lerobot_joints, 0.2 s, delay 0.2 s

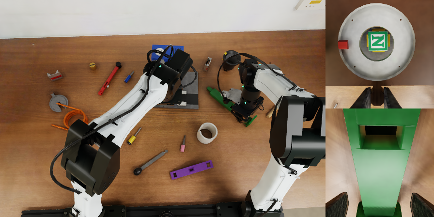R joints -5 119 81 -61 10 -47, 338 -302 23, -19 -18 -97, 69 -72 0, 60. L joints -36 119 101 -60 -7 -30, 379 6 115, 24 -2 -97, -8 -100 0, 16. Camera 70 30 787, 37 -2 -93, -3 -100 1
{"right_j1.pos": -4.6, "right_j2.pos": 119.4, "right_j3.pos": 81.5, "right_j4.pos": -61.2, "right_j5.pos": 10.5, "right_j6.pos": -46.9, "right_grip.pos": 60, "left_j1.pos": -35.8, "left_j2.pos": 119.2, "left_j3.pos": 101.1, "left_j4.pos": -60.2, "left_j5.pos": -7.3, "left_j6.pos": -29.7, "left_grip.pos": 16}

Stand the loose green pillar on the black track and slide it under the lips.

{"right_j1.pos": -4.9, "right_j2.pos": 119.9, "right_j3.pos": 80.2, "right_j4.pos": -59.5, "right_j5.pos": 10.6, "right_j6.pos": -47.1, "right_grip.pos": 60, "left_j1.pos": -35.8, "left_j2.pos": 119.3, "left_j3.pos": 101.1, "left_j4.pos": -60.2, "left_j5.pos": -7.3, "left_j6.pos": -29.7, "left_grip.pos": 0}
